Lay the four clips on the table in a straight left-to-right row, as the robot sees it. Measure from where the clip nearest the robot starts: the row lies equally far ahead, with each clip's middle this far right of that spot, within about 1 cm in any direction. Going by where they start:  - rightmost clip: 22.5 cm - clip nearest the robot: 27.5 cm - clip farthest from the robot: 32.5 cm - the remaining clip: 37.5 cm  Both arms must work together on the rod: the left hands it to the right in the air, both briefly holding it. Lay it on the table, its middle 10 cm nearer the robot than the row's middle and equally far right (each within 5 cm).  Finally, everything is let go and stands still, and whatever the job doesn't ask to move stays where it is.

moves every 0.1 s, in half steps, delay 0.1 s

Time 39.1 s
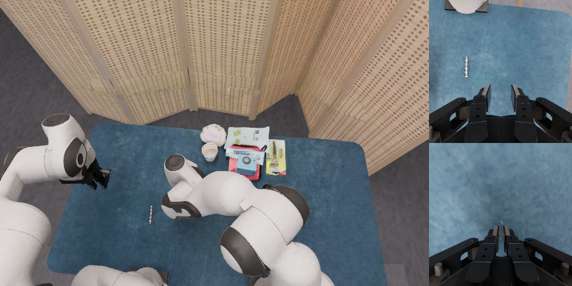C563 R465787333499600494588498453007e526645277 L392729324501596474400500497029e413632229

R595476431497484508493
R578478442498488506493
R584478442498488506493
R586478440498488506493
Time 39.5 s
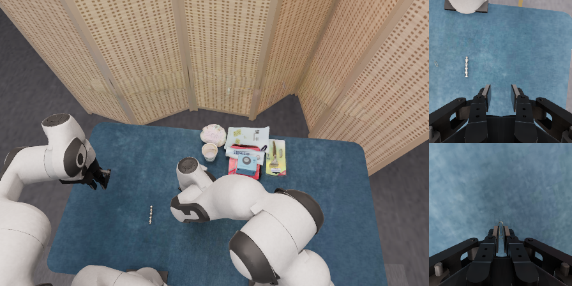C563 R475786328498600491591498458007e531642273 L392729324501596474400500497029e413632229

R596480435496486506493
R578480444498488506493
R582482444498488504493
R586482442500486504493
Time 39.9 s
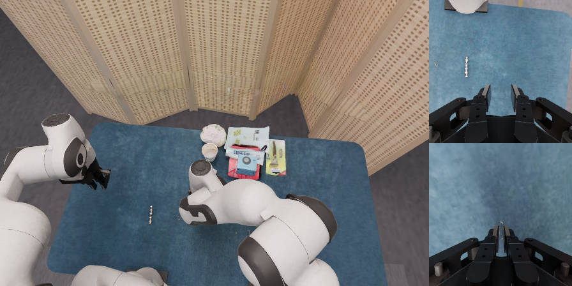C563 R485786323497599488593498463007e535638269 L392729324501596474400500497029e413632229

R598484437498484504493
R578484446500488504493
R584484444500488504493
R586484444500488504493
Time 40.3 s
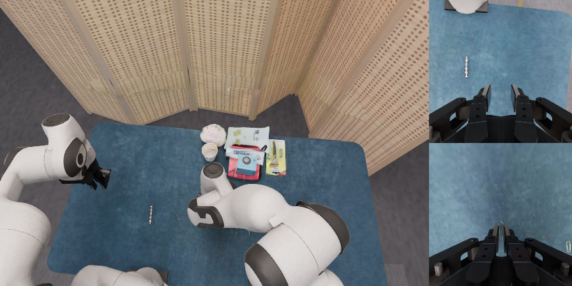C563 R495786318497599485595498469007e539636265 L392729324501596474400500497029e413632229

R598484437500486504493
R580486446500488504493
R584486446500488502493
R590486443500486502493
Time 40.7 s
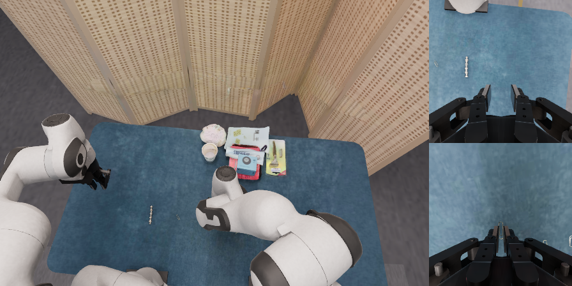C563 R505786314496598483597499474007e541633260 L392729324501596474400500497029e413632229

R602486439500486502493
R584486446500490502493
R588486444498490502493
R590486441498488502493
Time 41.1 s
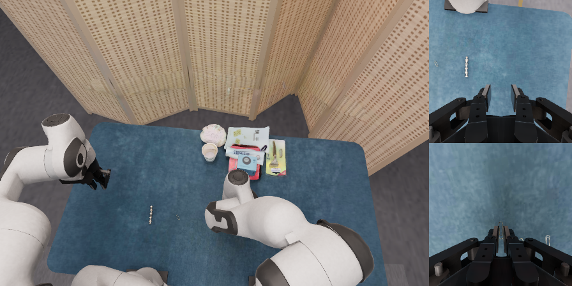C563 R515785309497598482598500479007e544632255 L392729324501596474400500497029e413632229

R600488435496486502493
R580488442496488502493
R584488440496488502493
R586486438496486500493
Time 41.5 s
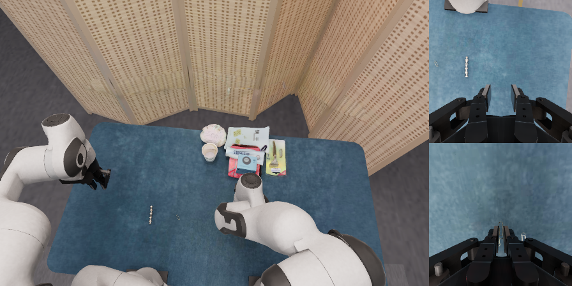C563 R526785305497598480599500485007e546631251 L392729324501596474400500497029e413632229

R595488433496486500493
R580488440496488500493
R574492443496490500493
R564496445496488500493
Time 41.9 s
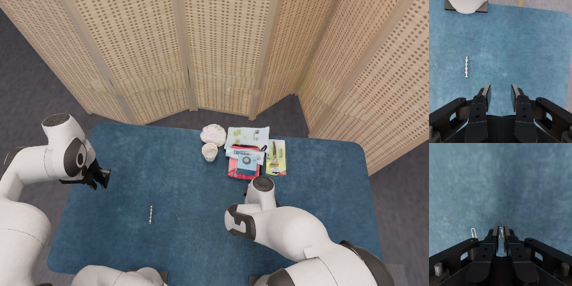C563 R536785301497597478599500490007e548630248 L392729324501596474400500497029e413632229

R560500448498488500493
R549500452498492500493
R537506457498494500493
R530512464
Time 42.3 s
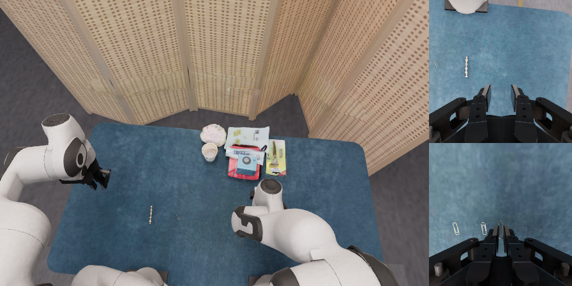C563 R543786298498597476600500493007e549630247 L392729324501596474400500497029e413632229

R524516466
R522520468
R520522471
R516524473
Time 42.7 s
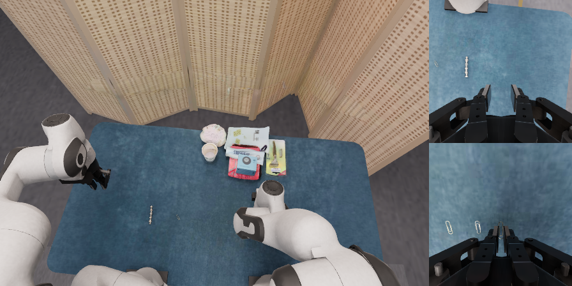C563 R545787296499597475600500494007e550630248 L392729324501596474400500497029e413632229

R514524475
R512524475
R512518477
R512512477
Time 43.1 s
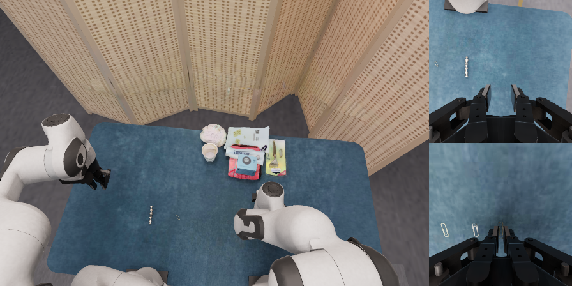C563 R545790296499597475600500494007e550630251 L392729324501596474400500497029e413632229

R513508479
R513504481
R513504481
R513504481
R513504481
R511504481
R511504479
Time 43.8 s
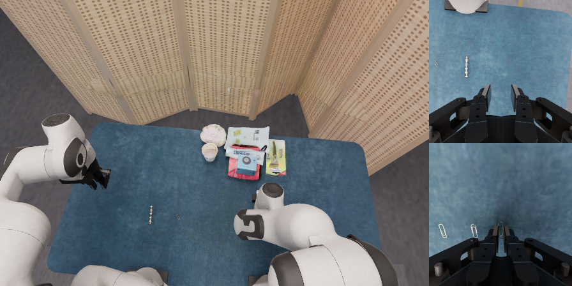C563 R545791295499597475600500494007e550631253 L392729324501596474400500497029e413632229

R511504481
R509502481
R509502483
R507502483
R507502483
R507502483
R507502483
R507502483
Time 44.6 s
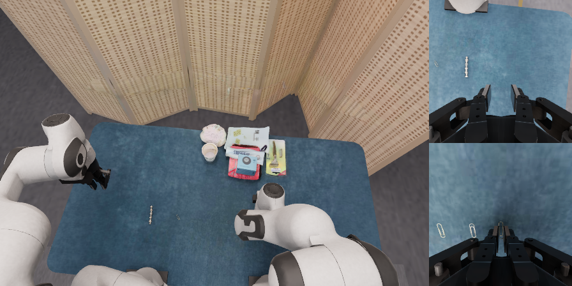C563 R546791295499597475600500494007e550631253 L392729324501596474400500497029e413632229

R507502483
R505500488
R502498494
R500496498
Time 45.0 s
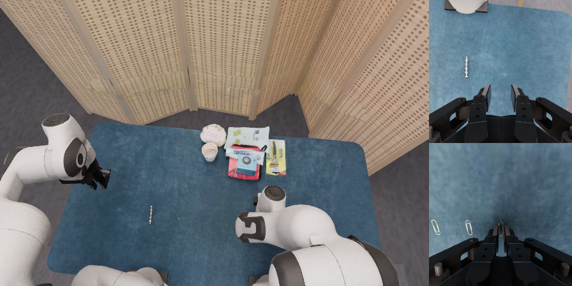C563 R547792293499597475600500495007e550631253 L392729324501596474400500497029e413632229

R498494500
R498494500
R498494500
R498494500
R498494500
R498494500
R498494500
R498496500
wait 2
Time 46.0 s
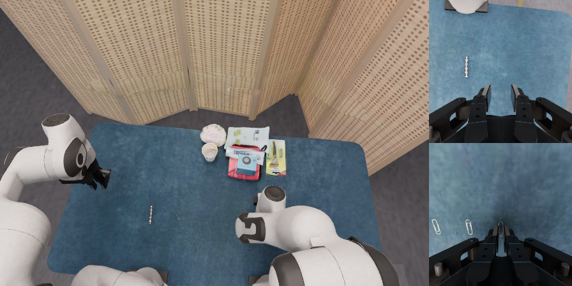C563 R547792293499597476600500495007e550630252 L392729324501596474400500497029e413632229

hold
hold
hold
R500498498500500500520
R500496498500500500520
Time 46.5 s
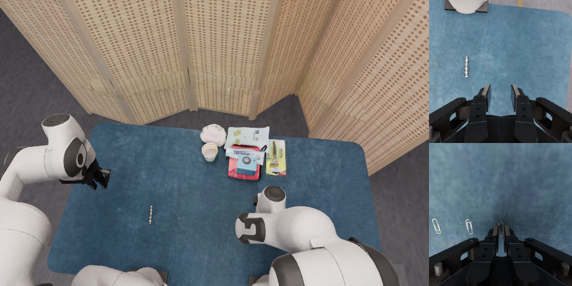C563 R547791293499597476600500495007e550630251 L392729324501596474400500497029e413632229

R500488500500500500519
R500478500500500500510
R488466501500498500500
R476456500500496500500
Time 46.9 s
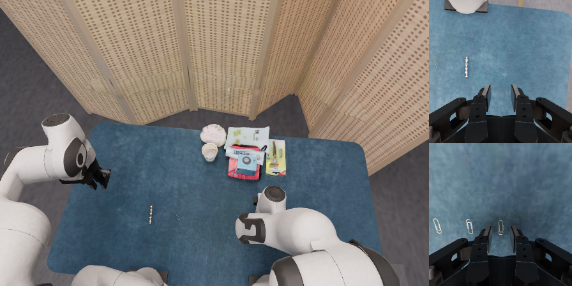C563 R547790293499597477600500496027e550630250 L392729324501596474400500497029e413632229

R448462504502490502500
R424470507504486502500
R406482507504482502500
R396492507504482500500
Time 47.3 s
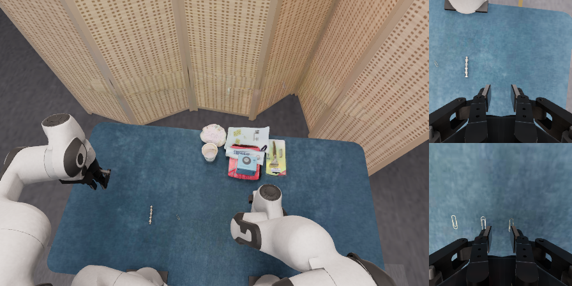C563 R541786295500598479600500500027e548629243 L392729324501596474400500497029e413632229

R393496512504484500500
R415500514502490500500
R413504518502490500500
R409508518502490502500
